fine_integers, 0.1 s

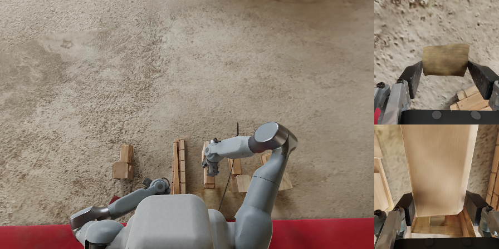R 362 -183 170, -1 0 -100, 11 99 -1, 59. L 250 156 74, 10 17 -98, 85 -53 0, 63. Camera 53 -30 1453, 43 -2 -90, -4 -100 0
36197,-18317,16962,-1660,-31303,73,5920,24991,15647,7436,-26452,-14738,-2635,6327

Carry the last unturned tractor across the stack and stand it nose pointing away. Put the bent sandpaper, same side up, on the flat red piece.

36357,-18109,17178,-1715,-31339,7,1772,25008,15616,7463,-26467,-14741,-2649,5652
